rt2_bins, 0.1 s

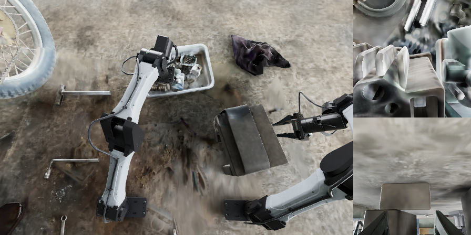R 307 -381 68, 0 66 -75, -100 -2 -1, 43. L 548 95 77, 31 -1 -95, -11 -99 -2, 39. Camera 157 3 726, 30 5 -95, 1 -100 -5

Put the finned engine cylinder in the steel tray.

0 128 128 128 127 127 128 144 128 128 128 128 128 128 255
